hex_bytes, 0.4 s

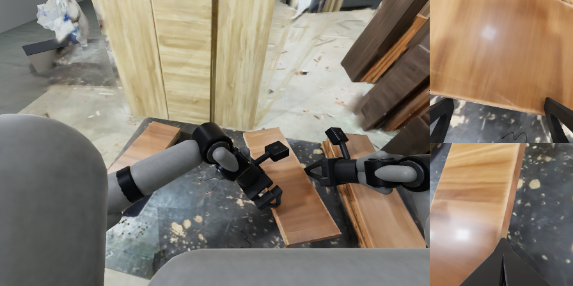R 260 485 361, -53 68 51, 85 37 38, 0. L 132 489 299, 58 81 3, 36 -22 -90, 89. Base. Camera 608, 0 72 70, 100 1 0

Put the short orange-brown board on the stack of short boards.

8BD65798F83F81577DFFF6B06B26C683D807787032800800800
